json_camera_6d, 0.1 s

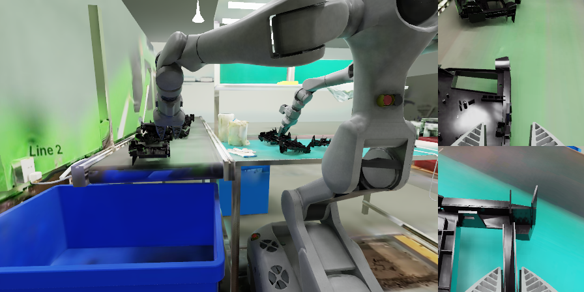R 425 -74 1481, -17 65 74, 85 -29 44, 15. L -197 -40 846, -20 48 85, 97 -5 26, 41. Camera 242, 0 -98 -19
{"right": {"position": [0.425, -0.074, 1.481], "rotation": [-0.499, -0.706, 0.503, 0.850, -0.287, 0.441], "gripper": 0.015}, "left": {"position": [-0.197, -0.040, 0.846], "rotation": [-0.167, -0.876, 0.452, 0.965, -0.052, 0.257], "gripper": 0.041}}

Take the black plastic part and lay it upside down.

{"right": {"position": [0.426, -0.071, 1.481], "rotation": [-0.497, -0.705, 0.506, 0.852, -0.286, 0.439], "gripper": 0.000}, "left": {"position": [-0.197, -0.040, 0.846], "rotation": [-0.164, -0.878, 0.450, 0.966, -0.049, 0.255], "gripper": 0.042}}
